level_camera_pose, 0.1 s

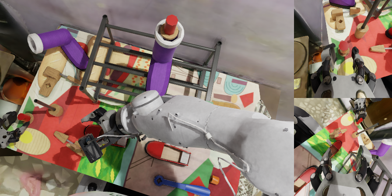R -169 749 70, -75 66 -11, -44 -37 81, 82. L -471 897 119, 46 50 73, 85 0 -53, 47. Camera 960, 0 98 22, 100 0 0
R458687268425566489456463581082 L382724280546550573585500447047

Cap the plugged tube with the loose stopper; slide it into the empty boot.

R458687268425566489455463581081 L383725281546550574585500447048
